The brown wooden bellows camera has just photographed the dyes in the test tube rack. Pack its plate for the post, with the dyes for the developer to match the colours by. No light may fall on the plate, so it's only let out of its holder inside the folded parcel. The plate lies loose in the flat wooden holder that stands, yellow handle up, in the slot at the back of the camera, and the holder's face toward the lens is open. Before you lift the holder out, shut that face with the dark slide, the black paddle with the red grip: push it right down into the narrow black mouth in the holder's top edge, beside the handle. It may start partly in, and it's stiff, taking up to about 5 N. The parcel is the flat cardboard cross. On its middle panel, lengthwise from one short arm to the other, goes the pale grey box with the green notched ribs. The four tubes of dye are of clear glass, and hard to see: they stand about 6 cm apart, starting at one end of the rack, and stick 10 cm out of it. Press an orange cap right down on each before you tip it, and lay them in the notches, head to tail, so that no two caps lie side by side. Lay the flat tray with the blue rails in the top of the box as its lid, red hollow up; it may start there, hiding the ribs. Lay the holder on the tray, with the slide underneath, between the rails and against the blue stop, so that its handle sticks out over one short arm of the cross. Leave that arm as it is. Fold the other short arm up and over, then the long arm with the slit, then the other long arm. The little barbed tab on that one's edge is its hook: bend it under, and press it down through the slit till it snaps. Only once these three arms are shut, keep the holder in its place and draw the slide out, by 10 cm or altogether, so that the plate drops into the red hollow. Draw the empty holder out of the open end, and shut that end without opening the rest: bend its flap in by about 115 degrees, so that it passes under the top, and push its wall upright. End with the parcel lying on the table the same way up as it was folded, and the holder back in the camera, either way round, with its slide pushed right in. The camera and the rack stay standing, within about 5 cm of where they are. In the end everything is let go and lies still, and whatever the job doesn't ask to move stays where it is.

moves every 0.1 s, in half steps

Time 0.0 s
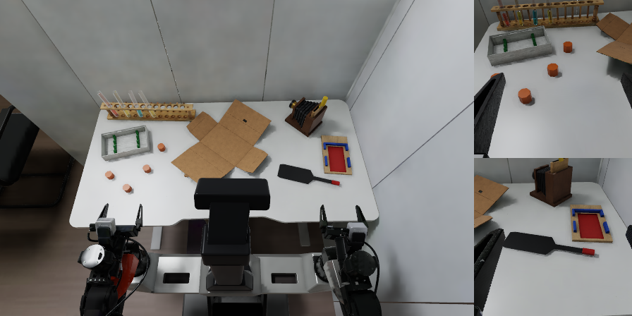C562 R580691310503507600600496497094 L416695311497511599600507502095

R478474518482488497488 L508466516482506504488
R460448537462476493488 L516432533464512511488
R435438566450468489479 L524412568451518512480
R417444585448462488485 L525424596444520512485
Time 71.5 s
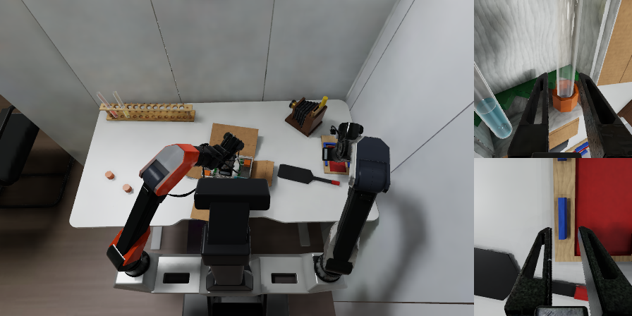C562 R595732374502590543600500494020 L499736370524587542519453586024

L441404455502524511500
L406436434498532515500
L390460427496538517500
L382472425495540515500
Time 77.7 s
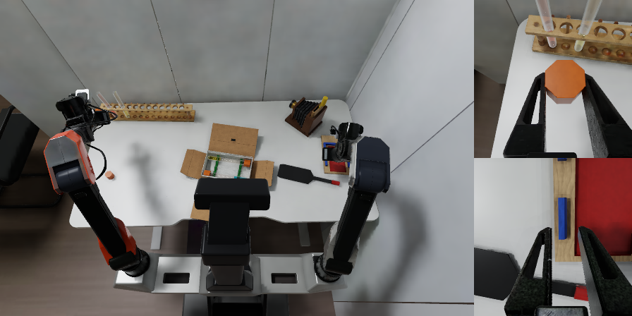C562 R595732374502590543600500494020 L371697405480554582598505520027

L498476565523480495490
L520504532507496500490
L518512510
L508504502
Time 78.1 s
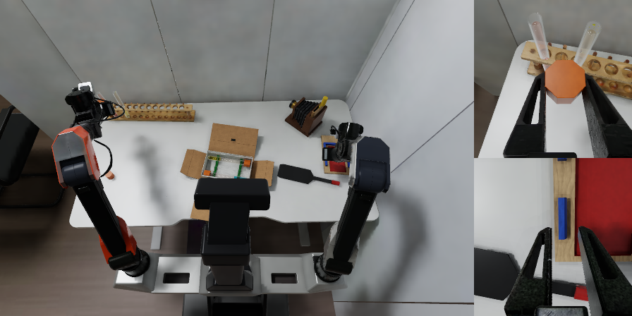C562 R595732374502590543600500494020 L373696412477549584597502526027

hold
L497496499
L497496499
L497496499
hold
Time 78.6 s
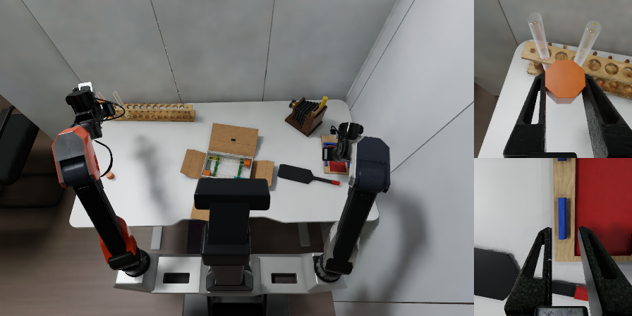C562 R595732374502590543600500494020 L373696412476549584597502526027

hold
L503502524
L509506549503500501490
L515510561
L517516553503502501490
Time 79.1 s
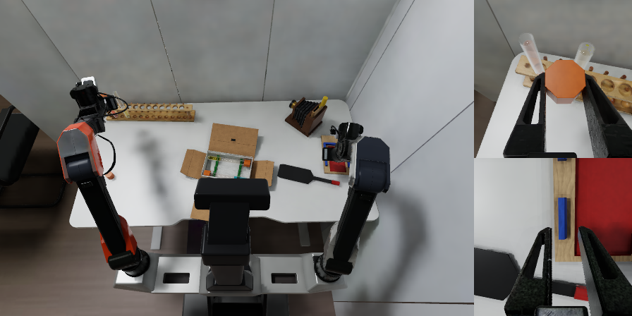C562 R595732374502590543600500494020 L374696420475546585596502527027

L513516544
L509514525
L507508522
L504506521
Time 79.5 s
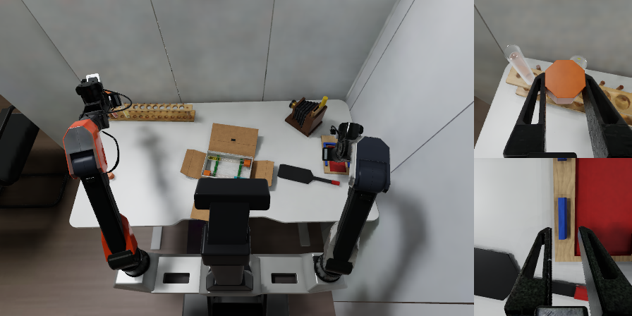C562 R595732374502590543600500494020 L375697425476546586596502526027

L507504522
L507506519
L506508517502502499490
L506506517
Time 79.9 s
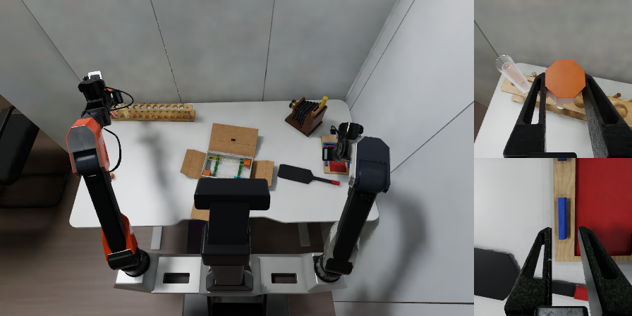C562 R595732374502590543600500494020 L376697428476545586596502526027

L506506517
L506502513
L504502507
L502504503
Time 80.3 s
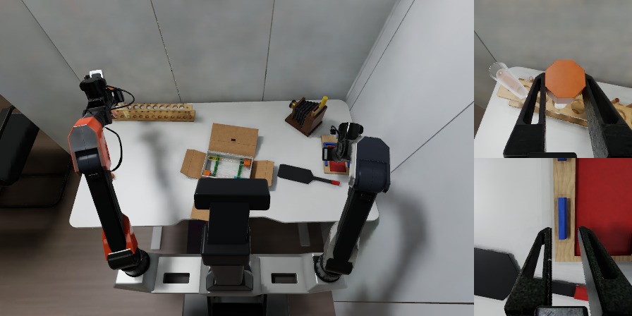C562 R595732374502590543600500494020 L376698430476545586597502526027

L504502502
hold
hold
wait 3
L501502506
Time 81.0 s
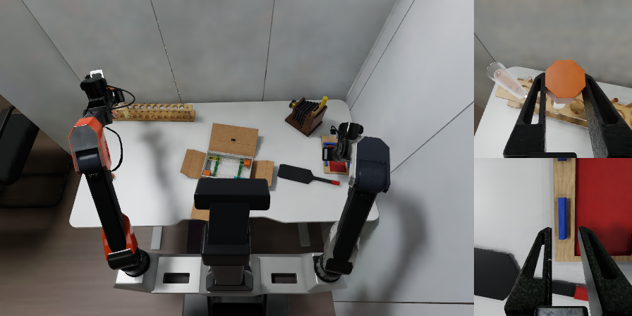C562 R595732374502590543600500494020 L377698431476545586597502526027

L503502512
L505502511
L503506505
L500508500
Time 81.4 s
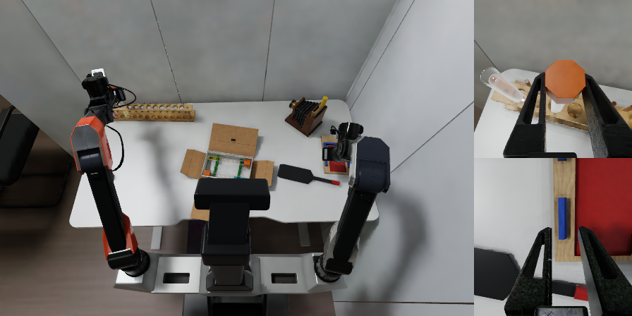C562 R595732374502590543600500494020 L377698432477545586597502525027

L498512501
L498514501
L497516499
L499518498
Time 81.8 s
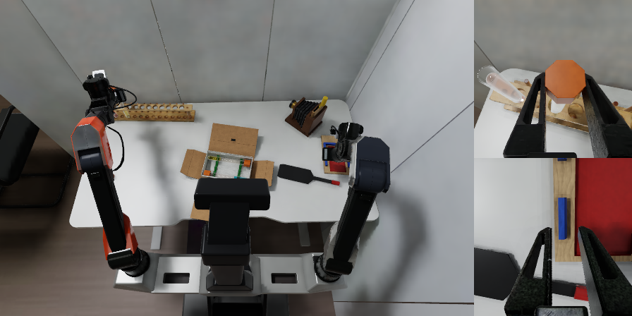C562 R595732374502590543600500494020 L377700432476544586597502525027

L497516499
L497516499
L497516499
L499518498
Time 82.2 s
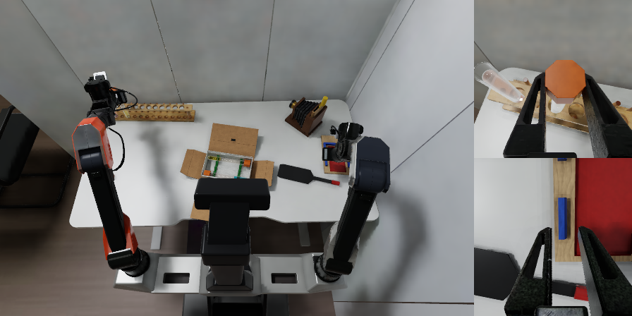C562 R595732374502590543600500494020 L377702433476544587597502525027

L499518498
L499522498
L499526498
L498530497
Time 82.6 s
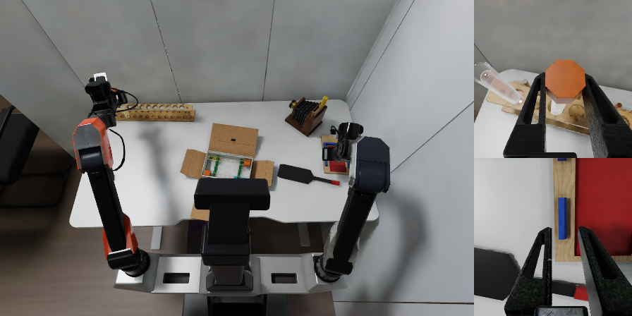C562 R595732374502590543600500494020 L377703433476543587597502525027

L498530497
L498528497
L499526498
L498528497
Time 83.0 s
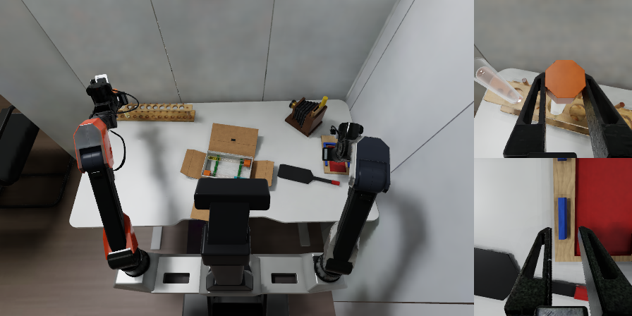C562 R595732374502590543600500494020 L377704433476542588597502525027

L498534497
L500538496494498499490
L500542496493500500490
L501548494492500498490
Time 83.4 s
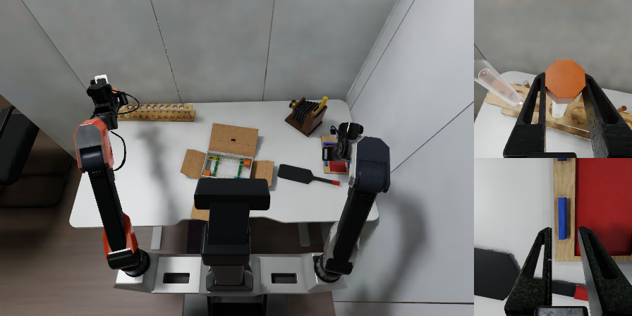C562 R595732374502590543600500494020 L376704434475540588596502526027

L503552493491500496490
L500500500500500500490
hold
L500506500
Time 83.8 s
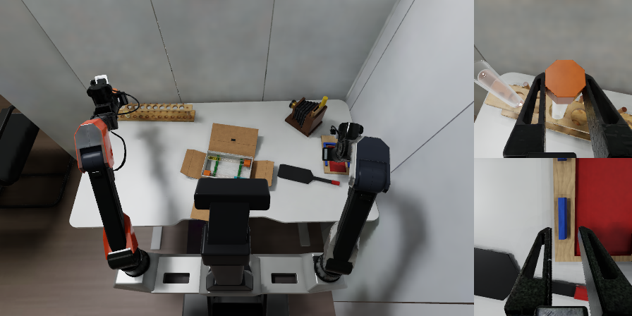C562 R595732374502590543600500494020 L376704434475539589596502526027

L500506500
L501508497
L501510497497500499519
L501508497500500500519
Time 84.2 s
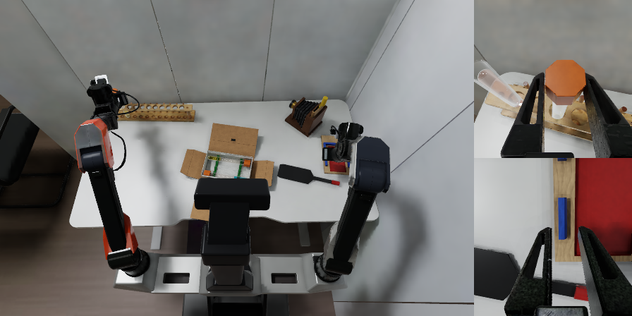C562 R595732374502590543600500494020 L376705434475539588596502526036

L500504500500500500515
hold
hold
hold
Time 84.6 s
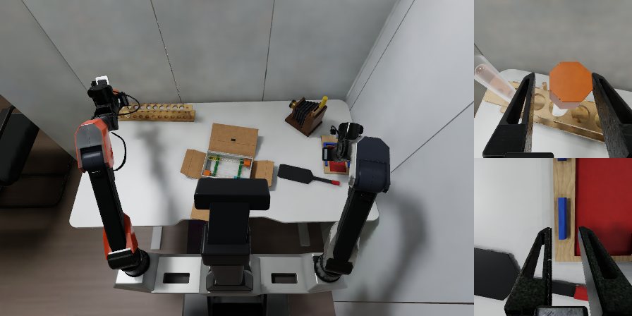C562 R595732374502590543600500494020 L376706434475540588596502526044

hold
L499520498497500499500
L498538497493500500500
L498546497491500501500
L498536497493500500500
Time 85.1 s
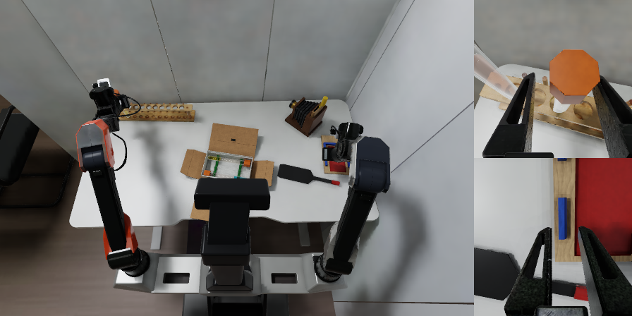C562 R595732374502590543600500494020 L376709433475542587596502527044

L499530498
L497526499496502500500
L497524499
L497522499494500499500
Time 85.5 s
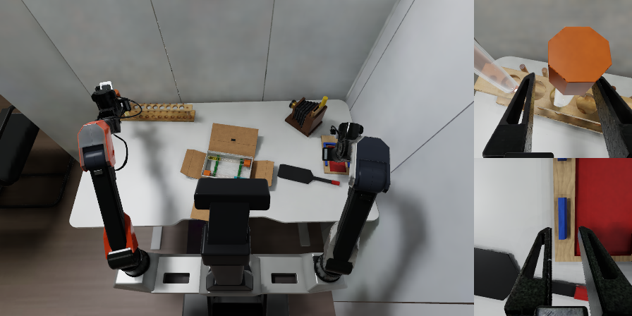C562 R595732374502590543600500494020 L376715433475545586596503526044

L499520498
L499520498
L497518499496500500500
L497516499
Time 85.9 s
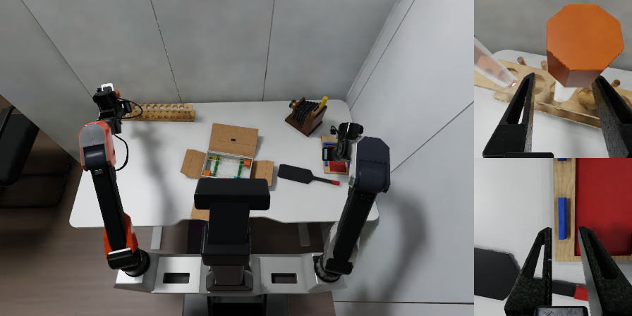C562 R595732374502590543600500494020 L376718433475547585596504526044

L499514498
L497504499
hold
hold
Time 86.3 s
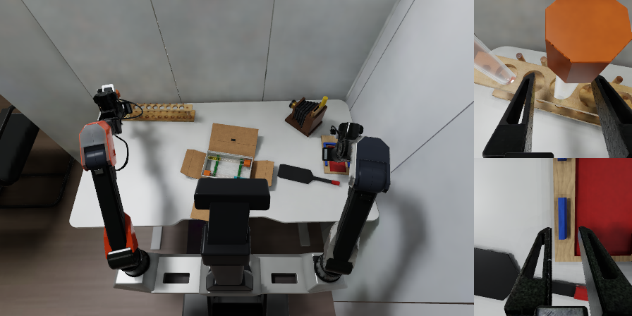C562 R595732374502590543600500494020 L376719433475548584596504526044

L497500499500500500460
L497500499500500500460
L500500500500500500469
L500500500500500500484
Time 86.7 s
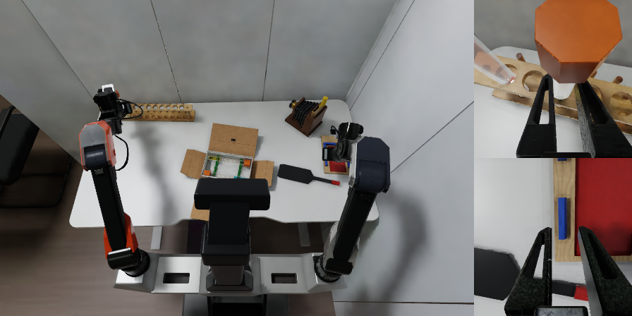C562 R595732374502590543600500494020 L376719433475548584596504526016

L500500500500500500484
L500500500500500500484
L498472501
L498444501
L501412502
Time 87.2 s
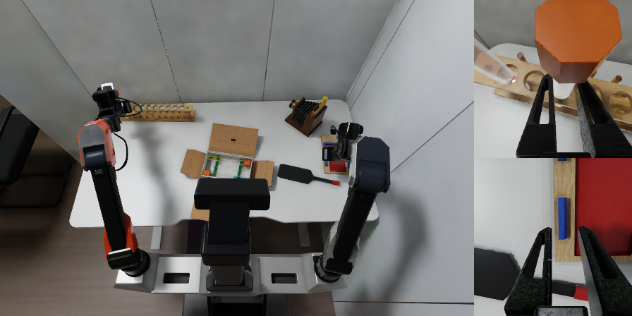C562 R595732374502590543600500494020 L376717432476551582596504526016

L502382503506500501490
L502374503508500502490
L503380501508500502490
L521408489505502492490
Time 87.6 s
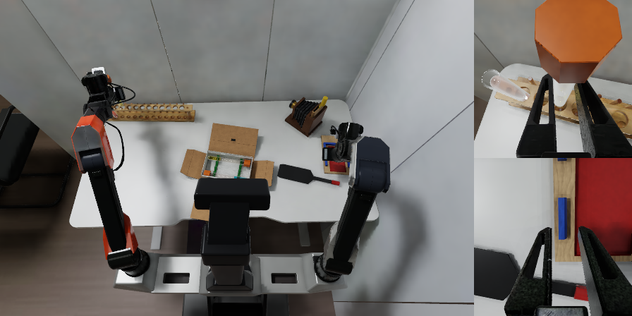C562 R595732374502590543600500494020 L377697432476550583596503526016

L541428479503502482490
L578472458498502463490
L610506445497504450490
L626526433493504448490
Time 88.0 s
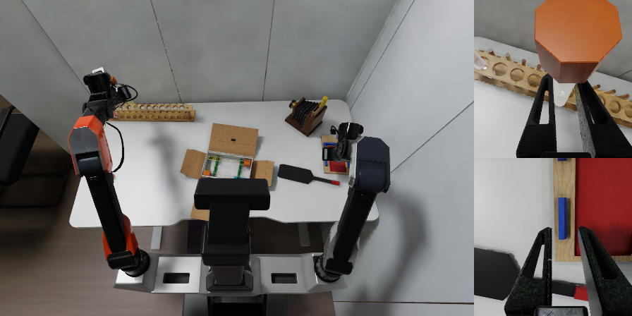C562 R595732374502590543600500494020 L389694426488555583594481527016

L625528431489502448490
L623524430485500450490
L621522433484500451490
L624522434482498452490
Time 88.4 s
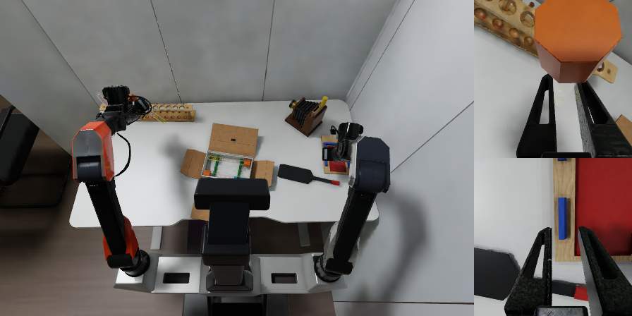C562 R595732374502590543600500494020 L412703412509565575580451533016

L623530432478496454490
L625532431475496457490
L623532432473496458490
L623532432470496460490
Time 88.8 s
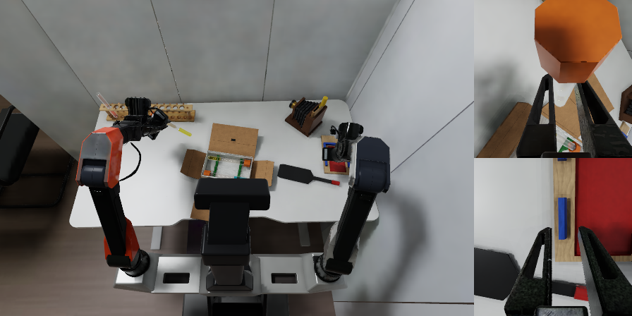C562 R595732374502590543600500494020 L438711398529573562556434551016

L622536431467494462490
L622536431463492464490
L623538430461492468490
L623540430459492472490
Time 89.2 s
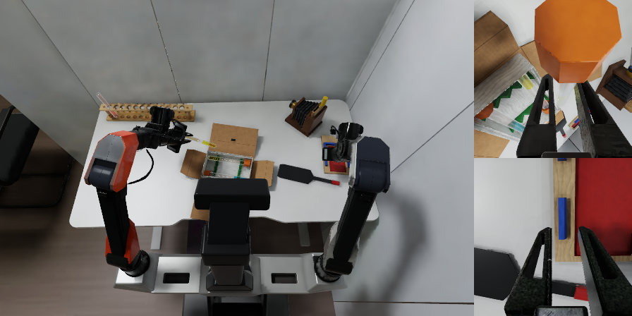C562 R595732374502590543600500494020 L460718385543578546533439572016

L623544430457492473490
L622548428455492477490
L621548429455490481490
L591552445466494488490
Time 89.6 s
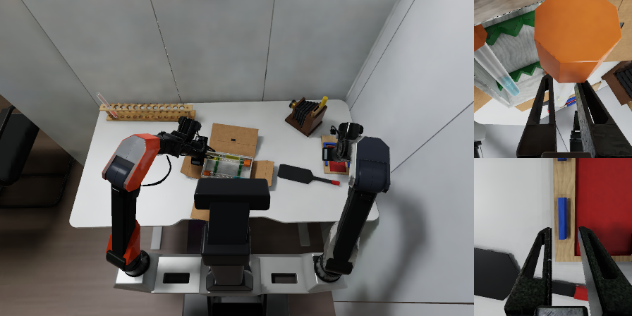C562 R595732374502590543600500494020 L482727371552581526517461590016

L562552463479500492490
L527534483489500497490
L510516494
L504502500
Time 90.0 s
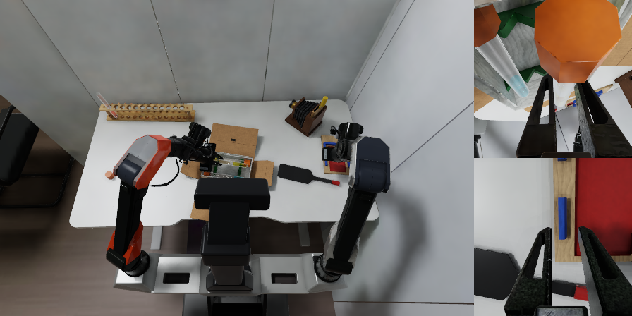C562 R595732374502590543600500494020 L487733368553582520516467593016

hold
hold
L503496501
L502498499
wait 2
L509498504500502496490
L518498510500502493490
L514502510
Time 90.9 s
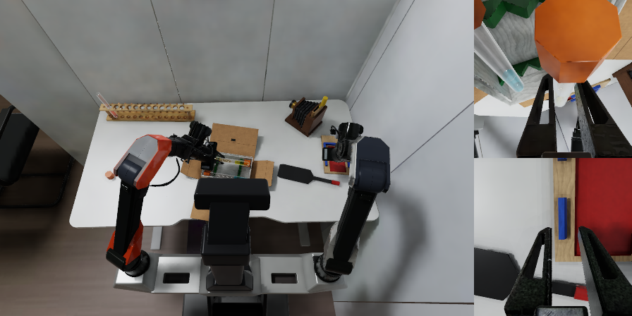C562 R595732374502590543600500494020 L489732369556580520516466593016

L507510503
L502520499
L501524497
L499528498
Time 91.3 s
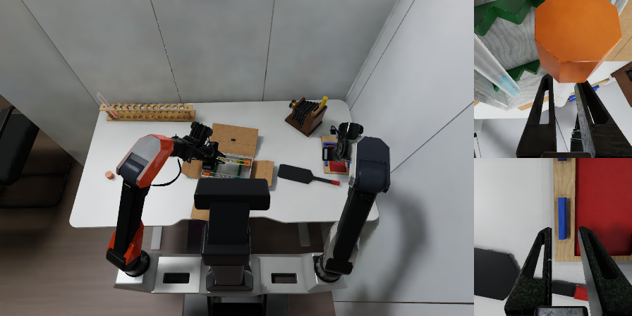C562 R595732374502590543600500494020 L490734370557580521515465592016

L498522497
L499518498
L499516498
L499518498
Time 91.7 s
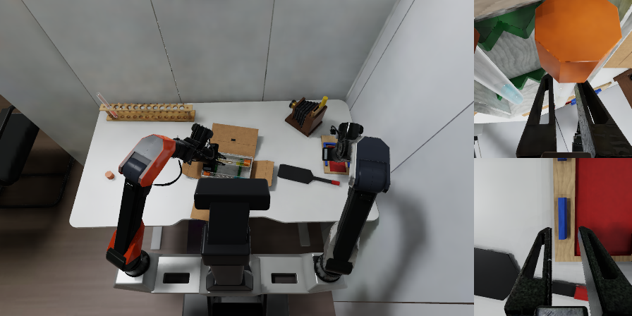C562 R595732374502590543600500494020 L490737370557580521515465592016

L499520498
L498520497
L498514497
L499506498
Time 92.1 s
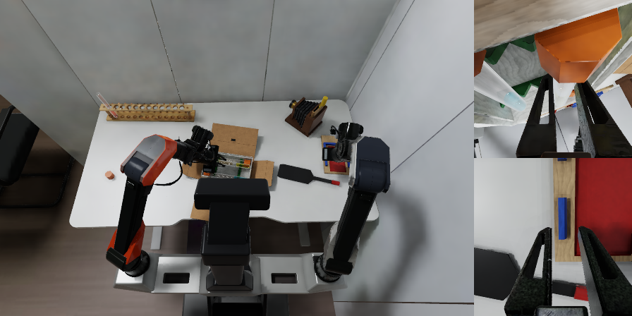C562 R595732374502590543600500494020 L490739370557580520516465593016

hold
hold
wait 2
L498502501500500500514
L498502501500500500507
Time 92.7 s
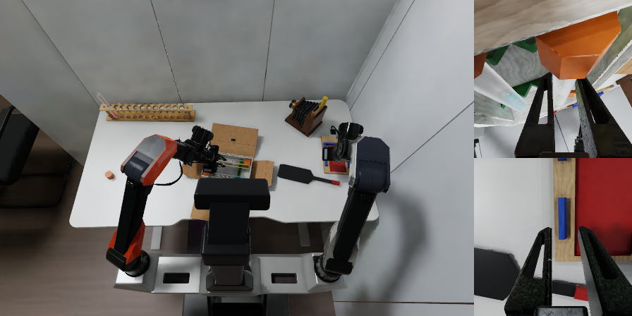C562 R595732374502590543600500494020 L490739370557580520516466593021

hold
hold
hold
hold
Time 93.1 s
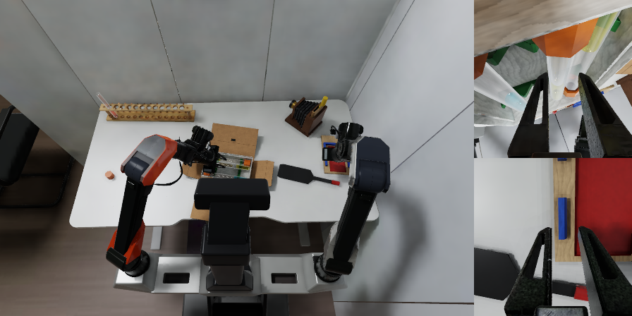C562 R595732374502590543600500494020 L490739369557580520516466593024

L494462499
L489424497
L450414496514498510500
L419420499531498519500
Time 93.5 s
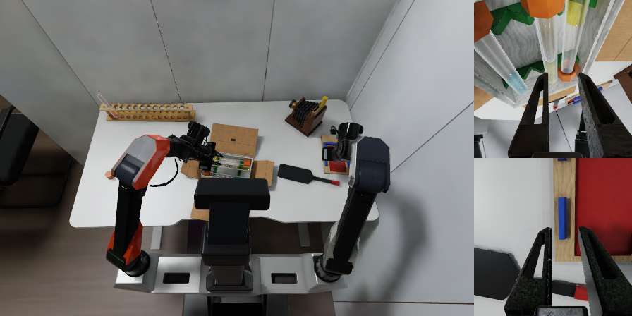C562 R595732374502590543600500494020 L485730368552582523518463591023

L384460488535494533504
L372490481536492539500
L367506477534492543506
L366510475529492546500
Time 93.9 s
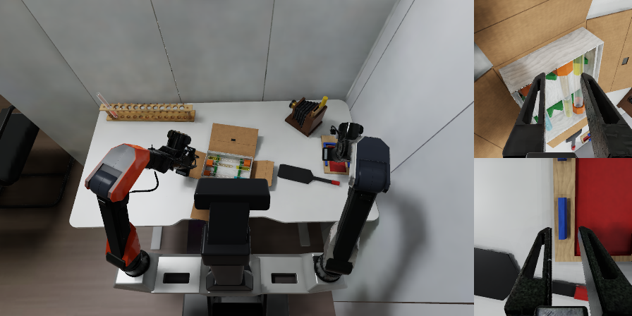C562 R595732374502590543600500494020 L460730366526585545529448580029

L368512474523492547506
L369510476521490548500
L367514477516490551505
L369516476511490552500
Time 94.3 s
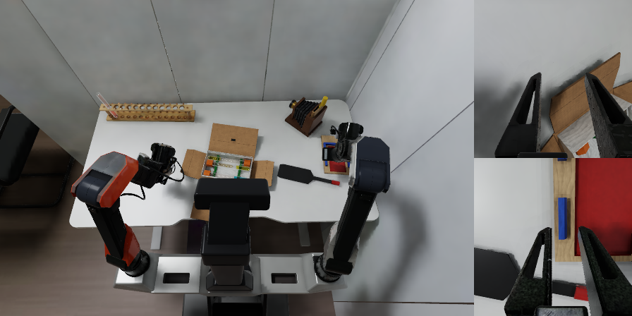C562 R595732374502590543600500494020 L437732363497582557543449575034

L368518474507486552505
L367520472502484553500
L368522474495484553505
L366528471491482553500
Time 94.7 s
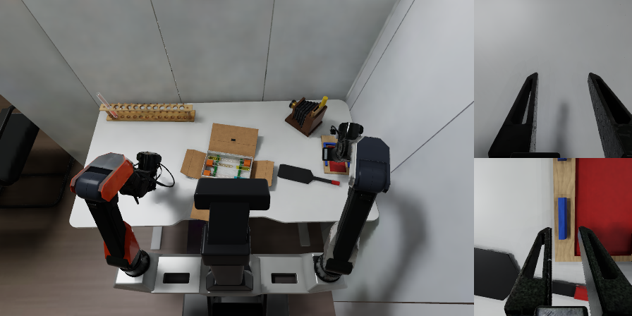C562 R595732374502590543600500494020 L411734360463571560554464576040

L366528471485480552505
L366532466480476550500
L378530471481476545505
L390532472480478539500
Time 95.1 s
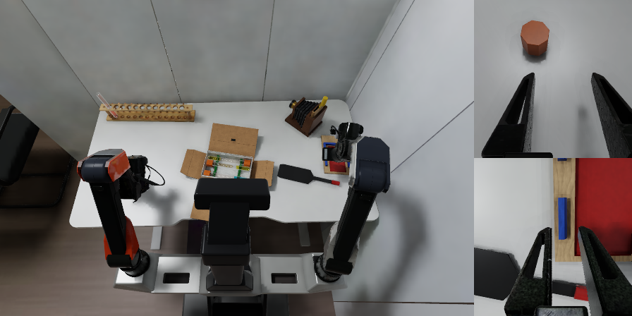C562 R595732374502590543600500494020 L383737356429554546551493586046

L437526478484486520500
L477518486493492504500
L497504495
hold
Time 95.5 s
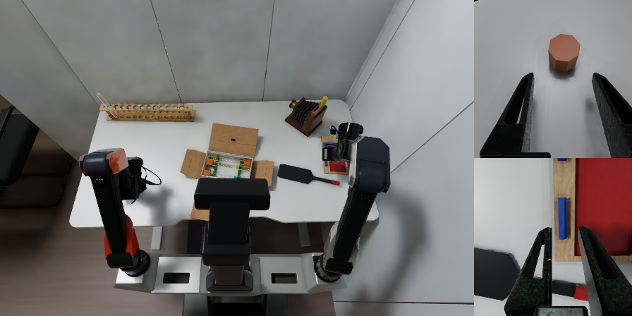C562 R595732374502590543600500494020 L378740354425552540547500588047

hold
hold
L487510506497508499500
L478518514496516498500
L470524509498512497500
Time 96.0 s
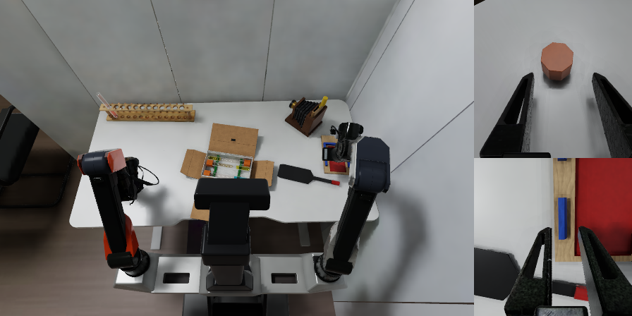C562 R595732374502590543600500494020 L376740356428552546554500584047

L479520501
L484516501497504499500
L487514506496510498500
L486514504498508497500
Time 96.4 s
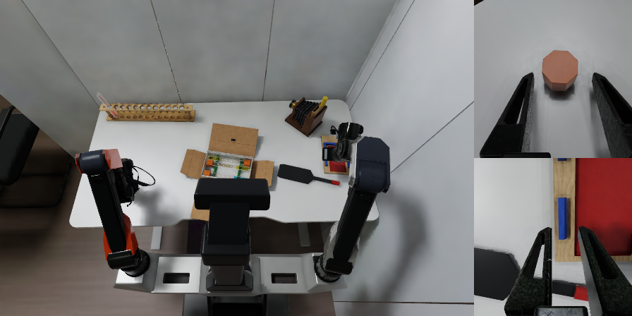C562 R595732374502590543600500494020 L373743357431554549558500581047

L485514502499506498500
L488512503
L488514503497506499500
L489512505499508498500
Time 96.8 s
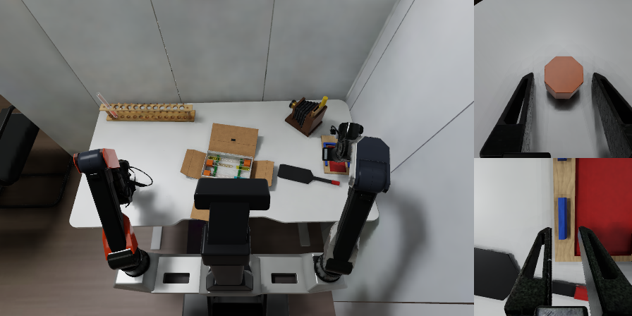C562 R595732374502590543600500494020 L371745358434554552562500579047

L491508501
L496504500
hold
hold
hold
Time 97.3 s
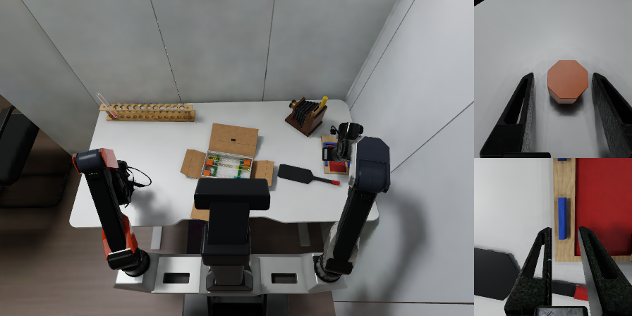C562 R595732374502590543600500494020 L370745358434554552562500578047

L500502500499500498460
L500502500499500498460
L500500500500500500467
L500500500500500500473
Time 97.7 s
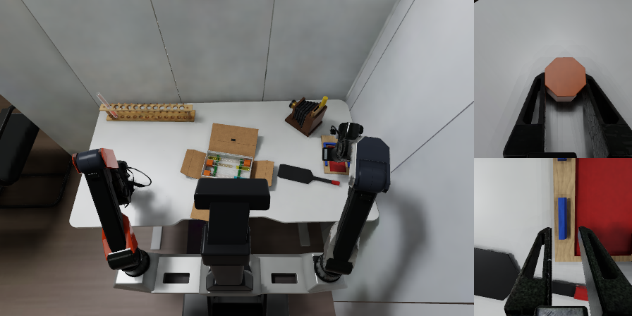C562 R595732374502590543600500494020 L370746358435555552562500578027

L500500500500500500473
L500500500500500500473
L499466506
L496430509500502500490
L485398545504512500490
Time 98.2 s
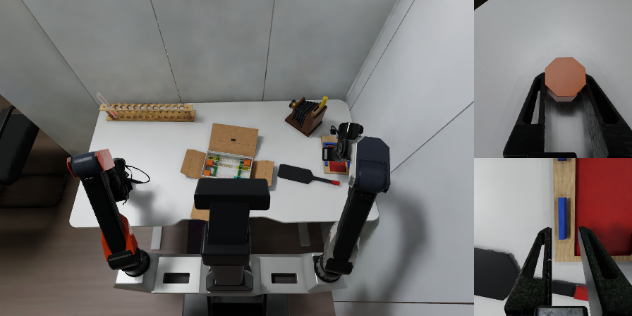C562 R595732374502590543600500494020 L370742358437560550564503577027

L475380577512518500490
L465384598512520500490
L462394602512524500490
L462404604511524503490
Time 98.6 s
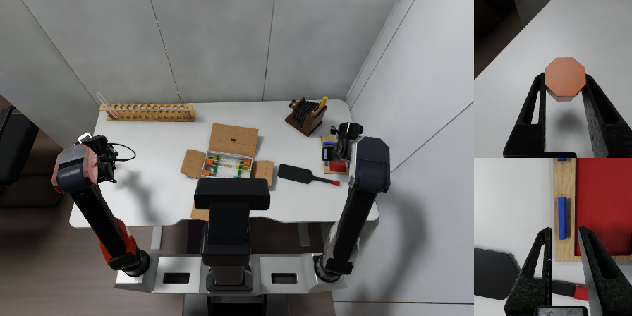C562 R595732374502590543600500494020 L365723377448558563576499564027

L461414600508524502490
L462418602508526502490
L458422599508524502490
L460428598507524503490
